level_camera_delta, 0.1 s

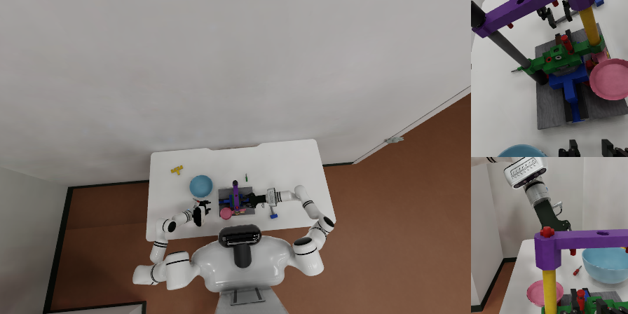R 39 1245 198, -93 37 -7, -8 0 100, 24. L -175 1271 175, 46 80 38, 1 42 -91, 34. Camera 1396, -1 93 36, 100 1 0

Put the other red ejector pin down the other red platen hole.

R500499500500500500501 L494496504506509516501
